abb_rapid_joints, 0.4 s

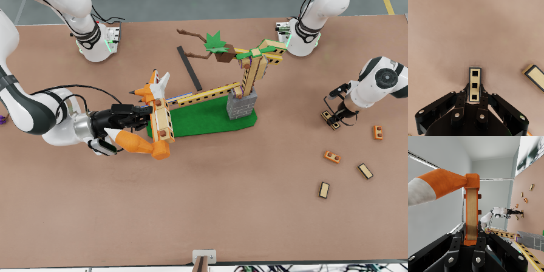R joints -36 35 58 -110 89 108 -50, 567 -124 426, -5 96 27, 6 27 -96, 31. L joints 88 46 -70 -142 70 135 113, 432 608 17, -1 -1 -100, -51 86 0, 31. Camera 867 30 1046, -34 -1 -94, 2 100 -2
T_ROB_R: MoveAbsJ [-36.2,35.2,57.8,-110.0,88.8,107.5,-49.8], vmax, fine, tool0;
T_ROB_R: g_MoveTo 31.2;
T_ROB_L: MoveAbsJ [88.4,46.0,-70.0,-141.6,70.1,134.6,113.3], vmax, fine, tool0;
T_ROB_L: g_MoveTo 31.2;

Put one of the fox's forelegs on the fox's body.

T_ROB_R: MoveAbsJ [-34.9,32.8,56.9,-108.8,87.0,111.2,-47.3], vmax, fine, tool0;
T_ROB_R: g_MoveTo 0.4;
T_ROB_L: MoveAbsJ [92.4,44.9,-76.2,-142.6,65.7,132.2,114.8], vmax, fine, tool0;
T_ROB_L: g_MoveTo 0.0;
